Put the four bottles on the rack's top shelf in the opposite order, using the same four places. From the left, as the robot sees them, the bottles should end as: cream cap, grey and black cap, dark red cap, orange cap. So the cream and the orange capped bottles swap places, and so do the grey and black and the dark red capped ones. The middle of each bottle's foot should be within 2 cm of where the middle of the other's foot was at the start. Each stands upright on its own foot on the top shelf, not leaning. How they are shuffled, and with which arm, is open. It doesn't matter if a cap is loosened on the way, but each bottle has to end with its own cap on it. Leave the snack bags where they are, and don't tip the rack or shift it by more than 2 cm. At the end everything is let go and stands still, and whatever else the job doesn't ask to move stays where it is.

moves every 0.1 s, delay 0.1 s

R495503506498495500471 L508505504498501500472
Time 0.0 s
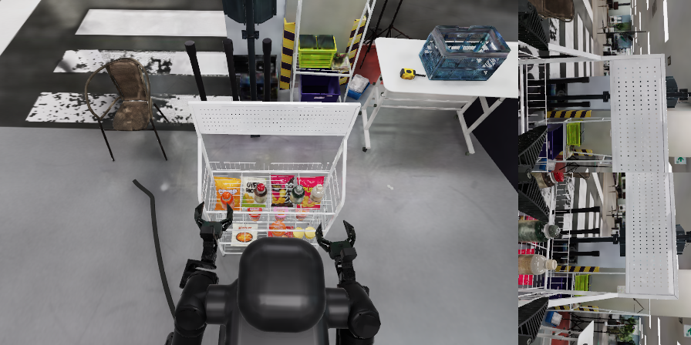C559 R573786365489506599599498511095e569772217 L451776382502502600600503498094e437778233

R490507513497489500472 L516510508496502500472
R487508521495489498475e548511521 L524512511495504500475e481506520
R485512525493490497487e554511527 L527515512493505500487e476506525
R480511525492493497500 L529516513492506500500
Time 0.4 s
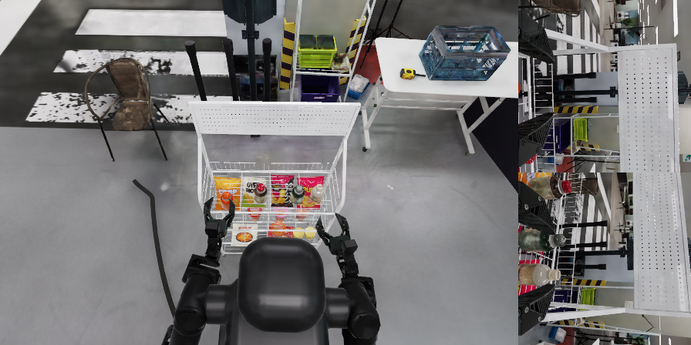C559 R569789371476513596597499524067e579775223 L457780385505508600600503495067e434780238

R481512526491497498500 L529515513492506500500
R479509526491500498500e519515537 L528514514492506500500
R480507527492501498500e517515541 L528515514491506500500e494510533
R478508526492501498500 L528514513491506501500e494509536
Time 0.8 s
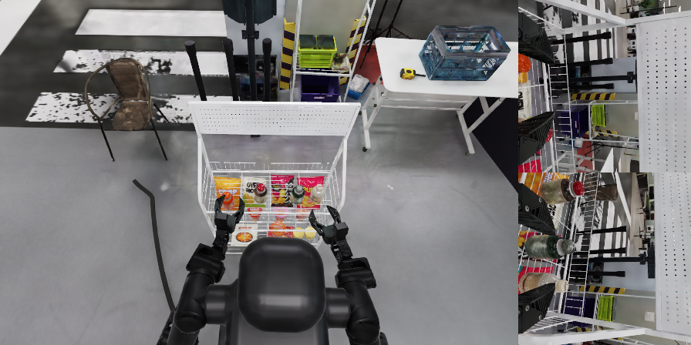C559 R562795382475527593596499526066e588781237 L469787391513521597599502486066e432785249

R479509527491503498500 L527514514491507502500
R479510527491504498500 L528515514491507501500
R479509527491504498500e491513551 L527515514491506501500
R480510526492503499500e493508548 L528515513491506502500
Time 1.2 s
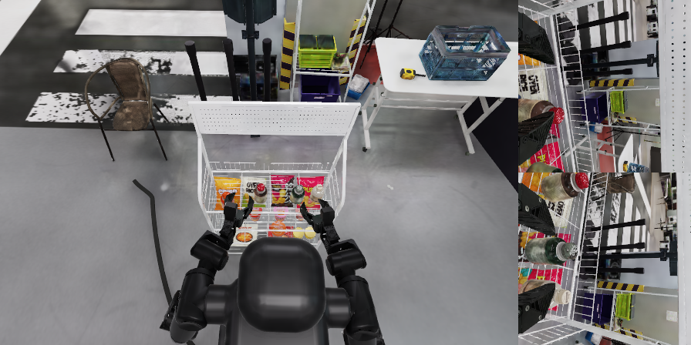C559 R555801392481541589598499521066e586788255 L480794396521534591597501477066e433788263

R483508524494501498500 L526514513492505502500
R489506514496501499500 L517508509496503501500e500500524
R492504510498500500500 L514508507496503501500e497498520
R494507509497500500500e503499515 L513510508496503501500
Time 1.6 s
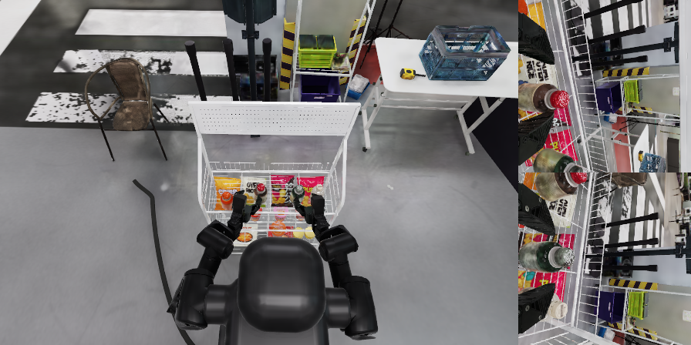C559 R549804399484548586598499518066e583790269 L488799400526543586596501471066e436789275

R495507509e505498516 L515508508497502501500
R498503506 L510506504498502501500
R497503504499500500500 L507505504498502500500e496498511
R498503504 L506506504e495497512
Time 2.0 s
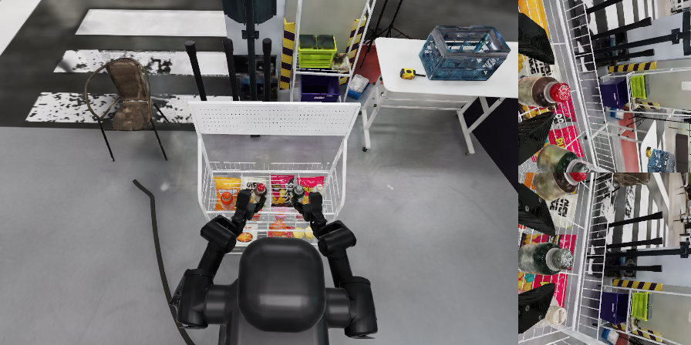C559 R548806402484550585598500518066e584790273 L493802403528547584595500468066e437789281

R498503503e509497507 L505505505498501501500
R498503502e512497506 L507505503
R500502502 L505502504
R498502501 L505504503
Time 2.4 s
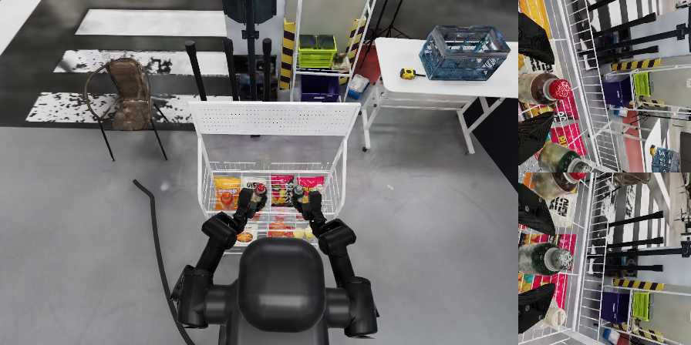C559 R548807403485550585598500518066e586789275 L495804404528549582594500467066e436789284

L504504505499501500500e495497509
L504504504e493496510
Re507498504 L499502503
Re507498504
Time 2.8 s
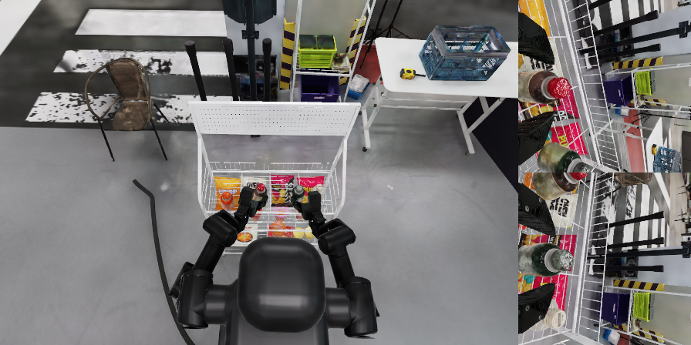C559 R547807403484550585598500518066e586789275 L496805406529550582594500467066e435788286

hold
hold
hold
hold
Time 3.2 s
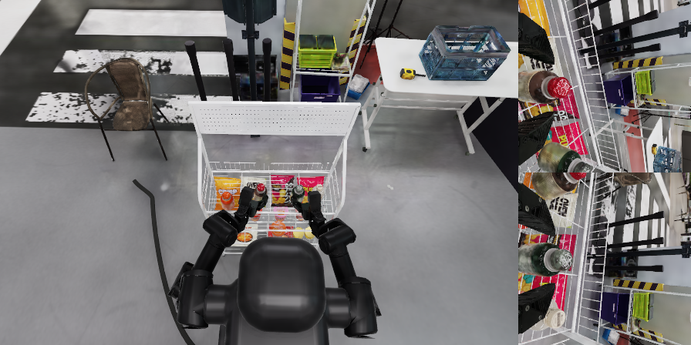C559 R547807404484550585598500518066e588789276 L496806406529550582594500466066e434788287

hold
hold
hold
hold
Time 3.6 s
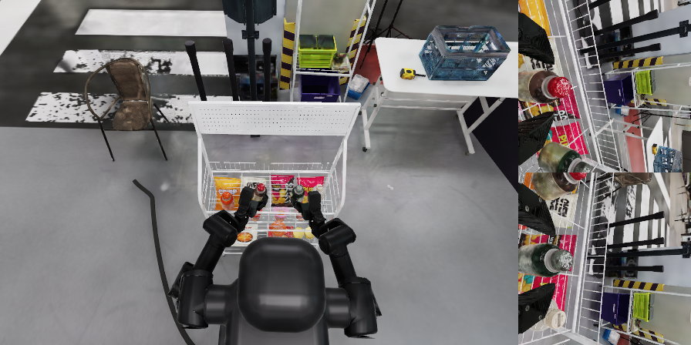C559 R547807404484550585598500518066e588788276 L496806406529550582594500466066e435788287

R500506507499500499500 L503507507
R499513514 L505514513
R498516518 L506518517
R496518517 L507518518
R497515515 L507515516
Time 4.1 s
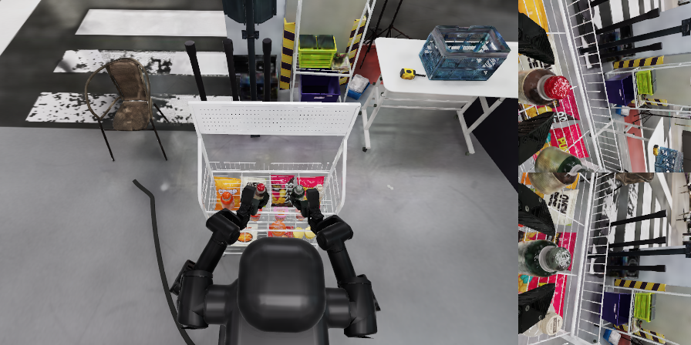C559 R547812409485551585598499518066e587788280 L497811411529550582594500466066e435787290

R497513513e504496513 L506513513499500501500e500496515
R498509510499500500488e506496511 L504509510499500501488e498496513
R500507508499500499488 L501506509500500501488
R500503504500500500460 L501502504500500500460
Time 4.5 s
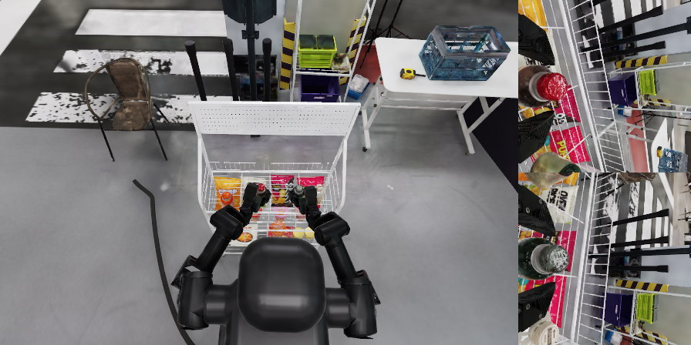C559 R546816414485552584598499518061e588787284 L499816416529551581594500466061e436786294

R500502501500500500460 L501500502500500500460
R499501500500500500466 L501498501500500499466
R500501499500500500480 L501498501500500499480
R500495499500500500480e507497503 L501492501500500500480e494496505
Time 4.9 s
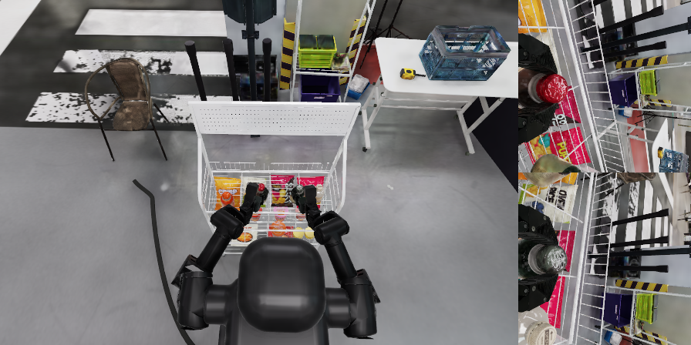C559 R546817415485552584598499518035e588787285 L499817416529551581594500466035e436786295

R500489499500500500480e508496505 L501486501501500500480e493496507
R500481501 L501478502
R499473503 L502473502
R501479504 L500479504
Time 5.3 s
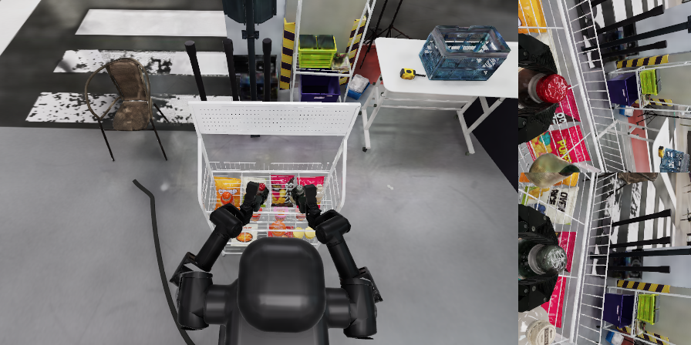C559 R545814414485553583598499519035e590786286 L500813415529552580594501466035e435785296

R500488503 L500486505
R500496501 L500494502
R500496501 L500494502
R500496501 L500494503
R500496501 L500494503
R500496501 L500495502
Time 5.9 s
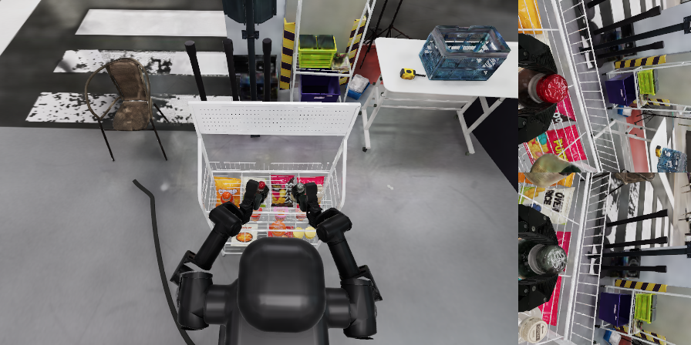C559 R546810414485552584598499518035e590786287 L500810416529551581594501466035e435785297

R500498501 L500496501
hold
hold
hold
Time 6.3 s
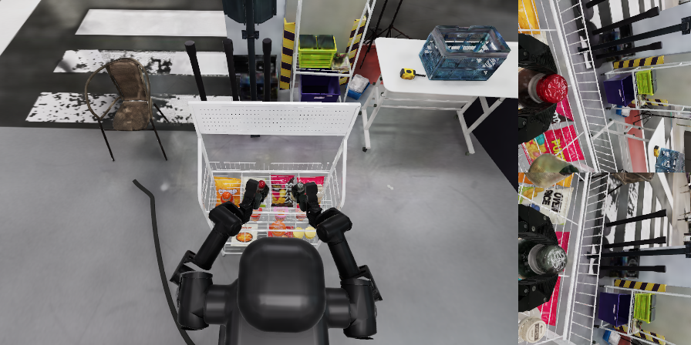C559 R546810414485552584598499518035e590786286 L500809416529551581594501466035e436785298

R504495493 L509496500500501500490
R507490485500501500490 L518492499500502500490
R512493475 L530494497500505500490
R513497469500502500490 L535499496499506500490
R516501465 L537503496499506500490
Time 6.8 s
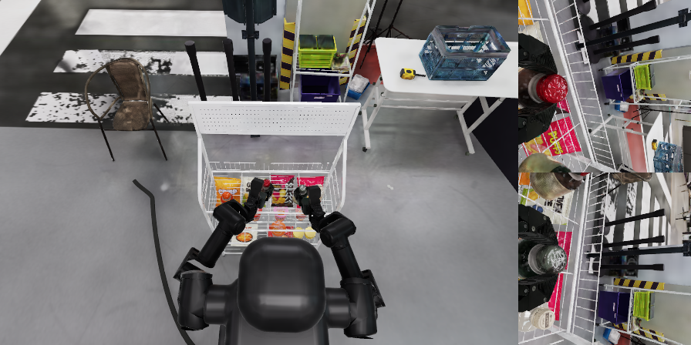C559 R549807408486551585599500517035e592786281 L508806416532550580593500463035e438784301

R514500465500502500490 L537503497500507500490e507495515
R515500465 L537503497500507500490e505493517
R512500465500502500490 L535503498500507501490
R512500465 L536504497499507501490
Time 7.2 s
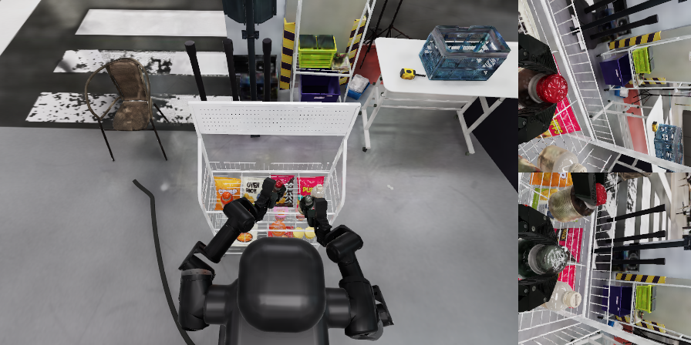C559 R555807392489551585599499513035e597785265 L524807415540550576588500453035e443783307

R511500465500502500490 L537504496499507500490
R511500465 L536505497500506501490
R509501466499502500490 L533507497500506501490e509492515
R506501478 L522505497500504500490e501492513
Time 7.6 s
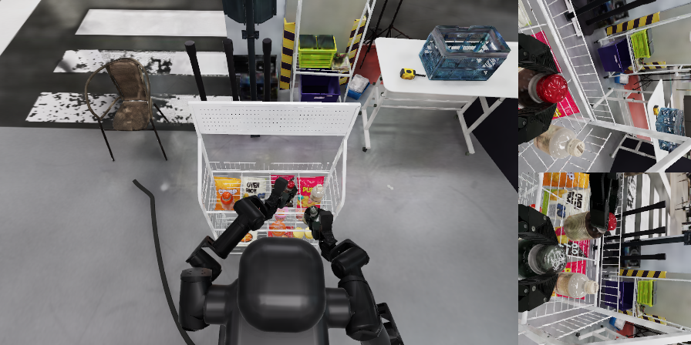C559 R560806379491551585599500511035e600782251 L540807414548550572584499445035e448781311

R504500484 L513508500500502501490
R504499486 L513511499499502501490
R504501486 L516510497499503501490
R502501492 L509511498e499495507
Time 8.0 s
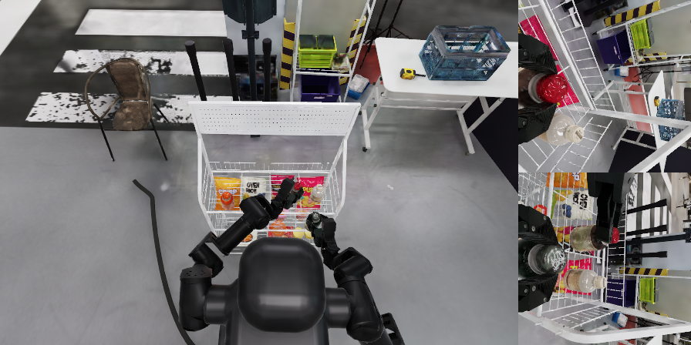C559 R561806373491552585599500510035e601779244 L545810414550551570582500443035e450779315

R501500497 L504512499e495495506
L500513500
L501511500
L501508499
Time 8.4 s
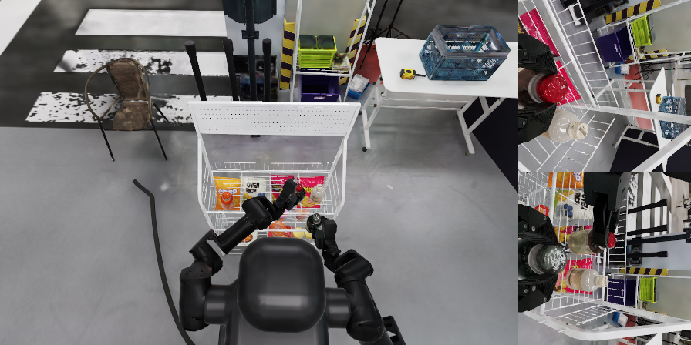C559 R561806372492552585599500510035e601778243 L547813414550551570582500442035e450778316

L502508498e495496504
L501509498e494496505
L498510500500501501490
L498506500500501500532
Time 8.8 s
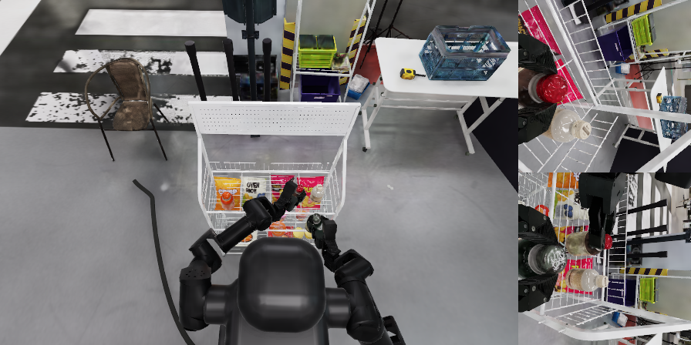C559 R561806372491552585599500510035e602778243 L547815414550551570582499442035e449777317

L499504500500500501532
L498504500500500501527
L499506498499501501512e497497503
L498507498e496497503
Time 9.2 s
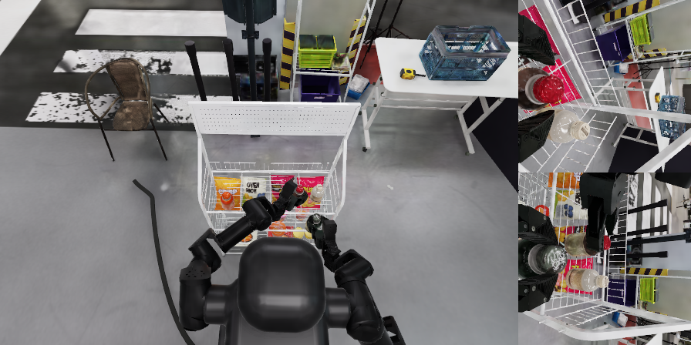C559 R561806372491552585599499510035e602778243 L548815414551550570581499442064e448777318

L497507499
L499505498
L499504498
L500503498
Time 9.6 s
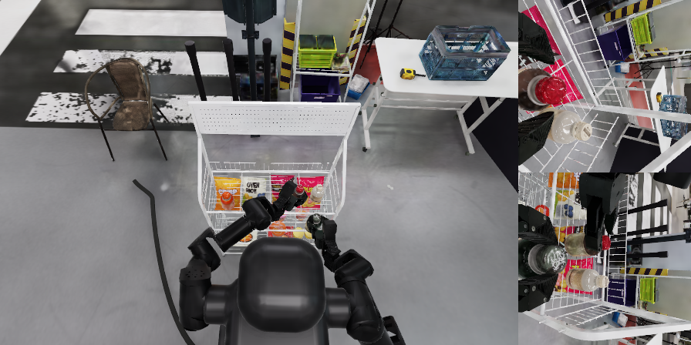C559 R561806372491552585599499510035e602778243 L547816414551551570581500441066e448776318

L499502499
hold
hold
hold
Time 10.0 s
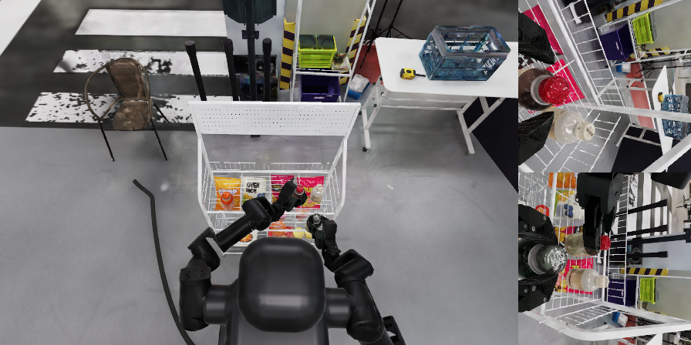C559 R561806372491552585599499510035e602778243 L547817414551551570581500441066e447776318

hold
L495492496501499500500
L489484491501498500500
L480483488500497499500
L473485490500496499500
R492501507 L468491491500495500500
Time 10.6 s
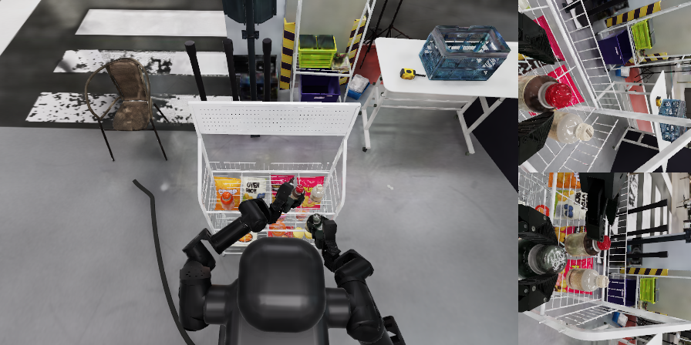C559 R561806372491552585599499510035e601779243 L541812410548551572583500444066e442777316

R483501514501498500490 L468493492500495500500
R474500520501496500490 L467495492500494499500
R472501523500496500490 L467494492500494499500
R471500525500495500490 L468495491500494499500
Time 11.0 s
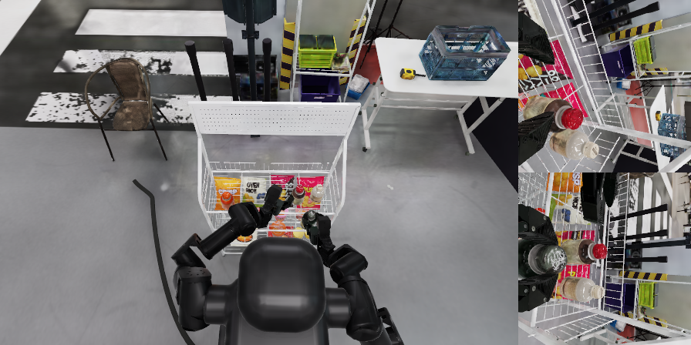C559 R554807378489552585599499513035e599782251 L527810407542551575587500451066e433778310

R471500524501495500490 L467495492500494500500
R470500524501495500490 L467496491500494500500
R469501523500494501490 L466495492501493500500
R470500523500494500490 L466496492500493499500
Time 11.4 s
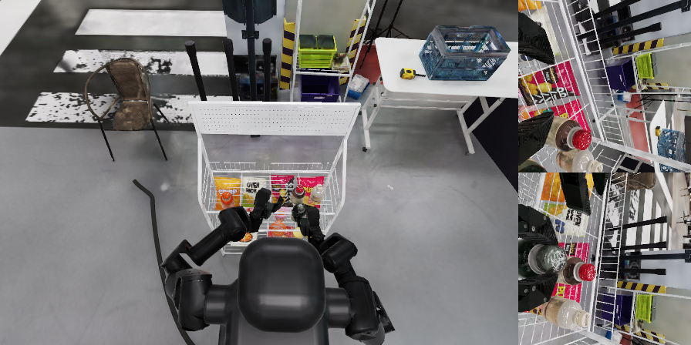C559 R541807388482551584598499522035e594786265 L511808404533551580592501461066e423778302

R470501522500495500490 L467497492500493499500
R468500521500494500490 L465496494501493500500
R468501520500494500490 L467497492500493500500
R468500521501494500490 L466496493500493500500
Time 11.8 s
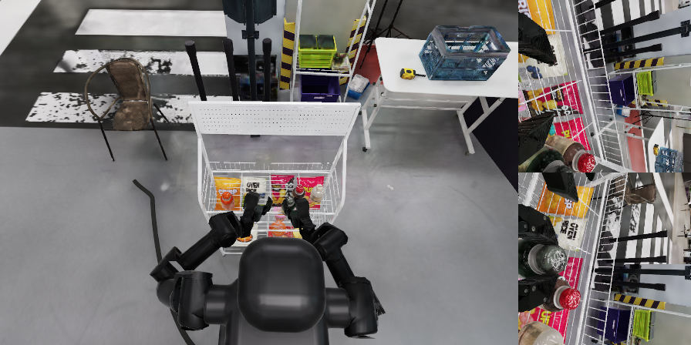C559 R531807395476551582596499528035e590788276 L499807401526550582595501469066e417777296

R467501520500494500490 L467496492500493499500
R468500520500494500490 L465497492500493500500
R468500520501494500490 L466498492500493500500
R468502520501495500490 L466497493501494500500e486495479
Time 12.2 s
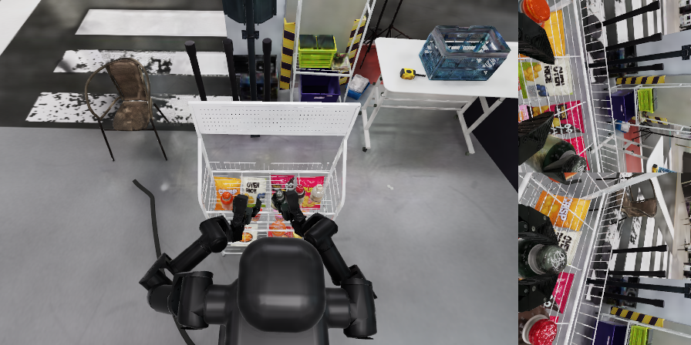C559 R517808404468551580593499537035e584787288 L483806397517550585598501481066e409774288

R467502519500495500490 L466497493500494500500e487494478
R468503519500495500490e492491530 L465497493500494500500
R470502519501496500490e494489529 L466497494501494500500
R483502513 L480499495500497500500
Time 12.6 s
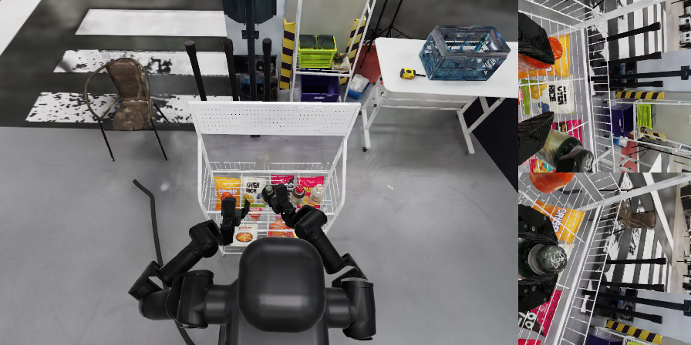C559 R506809410464551578591500542035e580785297 L470805395510550586599501488066e404771281

R486504508500498500490 L484499496500497500500
R486506508 L481498496500497499500
R486507508500498500490 L480499496500497500500
R491504505e504493511 L488499498
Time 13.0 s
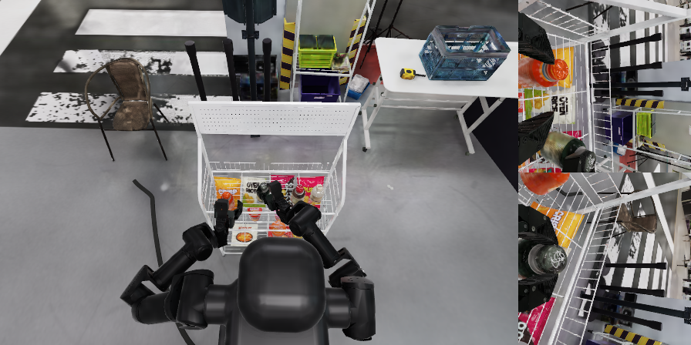C559 R499812414461551577589500545035e578783302 L461805393506550586600500493066e400768277

R496505504e507494509 L492500499
R497506504 L491500499500499500500
R496507502 L490500500
R496506502 L491501499
